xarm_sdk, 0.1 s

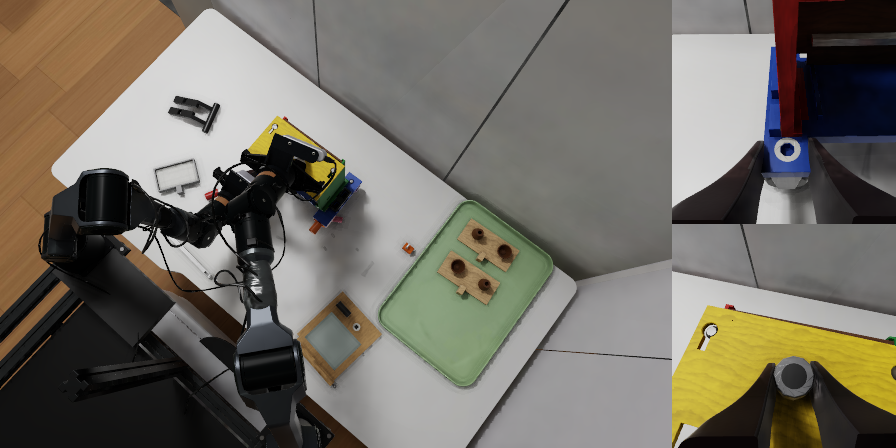R 419 49 229, 68 22 -70, 29 -96 -3, 24. L 373 124 61, 87 4 -50, 4 -100 0, 30. Camera 204 -239 1191, 16 14 -98, 64 -77 0
right.set_servo_cartesian([418.9, 48.5, 228.7, -178.0, -45.3, 15.1])
right.set_gripper_position(208)
left.set_servo_cartesian([373.4, 124.0, 61.4, 179.8, -60.2, 2.6])
left.set_gripper_position(255)

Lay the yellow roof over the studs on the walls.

right.set_servo_cartesian([418.8, 46.9, 230.0, -178.6, -45.2, 15.8])
right.set_gripper_position(0)
left.set_gripper_position(0)
